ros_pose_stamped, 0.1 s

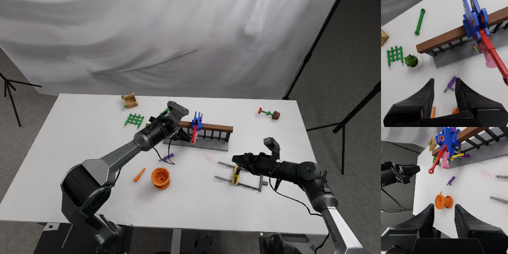R 236 -133 242, 41 75 -51, 6 -58 -81, 30. L 359 111 222, 49 5 -87, -34 -91 -25, 30. Camera -98 10 910, 57 4 -82, 6 -100 0
right_pose: {position: {x: 0.2356, y: -0.1332, z: 0.2424}, orientation: {x: -0.867, y: 0.069, z: -0.202, w: 0.451}}
right_gripper: {position: 0.0297}
left_pose: {position: {x: 0.3589, y: 0.1109, z: 0.2220}, orientation: {x: -0.946, y: 0.202, z: -0.241, w: 0.078}}
left_gripper: {position: 0.0302}

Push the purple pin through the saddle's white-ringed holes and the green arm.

right_gripper: {position: 0.0298}
left_pose: {position: {x: 0.3503, y: 0.1447, z: 0.1627}, orientation: {x: -0.944, y: 0.315, z: -0.074, w: 0.058}}
left_gripper: {position: 0.0312}
